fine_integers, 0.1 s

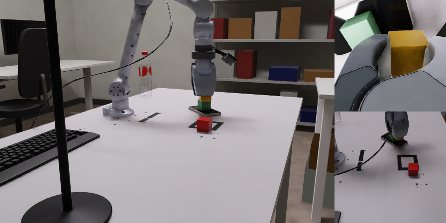R 309 93 88, 0 0 -100, 44 -90 0, 45. Camera 650 -1053 304, -38 89 -23, 92 39 -1
30939,9276,8832,-30582,-7161,-27,4493

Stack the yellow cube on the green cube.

29267,14146,9035,-29149,-11693,-25,0
